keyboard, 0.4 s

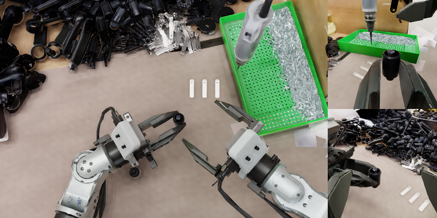R 24 728 141, -75 13 65, 66 -1 75, 78. L -22 771 155, 88 1 48, 48 -2 -88, 19. Camera 852, -6 97 22, 100 6 0

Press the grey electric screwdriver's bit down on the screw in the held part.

R> d38 r10 w26 k3 e5 l2 L> x19
